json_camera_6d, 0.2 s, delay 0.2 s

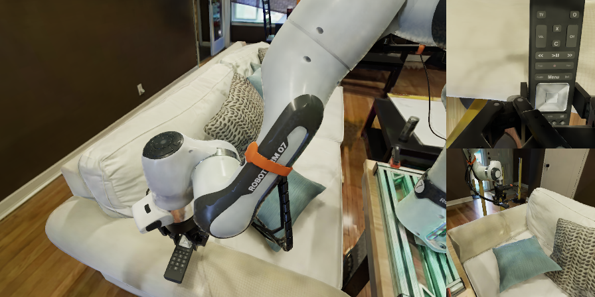R -95 249 606, 1 75 67, 96 17 -21, 47. Camera 844, -1 -80 -60
{"arm": {"position": [-0.095, 0.249, 0.606], "rotation": [0.271, -0.644, 0.716, 0.963, 0.172, -0.209], "gripper": 0.047}}

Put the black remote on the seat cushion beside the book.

{"arm": {"position": [-0.093, 0.242, 0.599], "rotation": [0.260, -0.640, 0.723, 0.965, 0.157, -0.209], "gripper": 0.006}}
